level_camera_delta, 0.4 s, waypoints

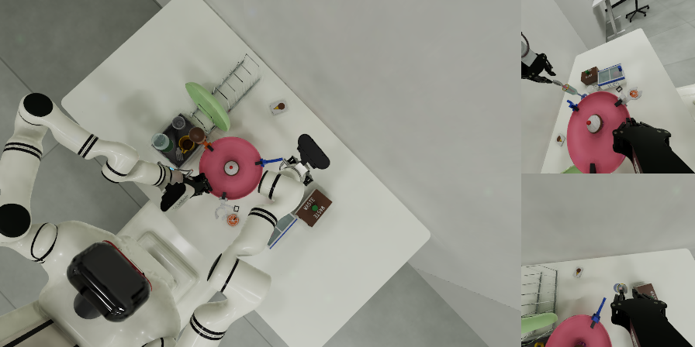R 135 1146 98, 27 94 21, 63 -1 -77, 26. L -146 1233 41, 56 82 -15, -68 36 -64, 4. Camera 1354, 1 100 7, 100 -1 0

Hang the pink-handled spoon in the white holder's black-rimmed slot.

R507530507499502500501 L500500500500500500496
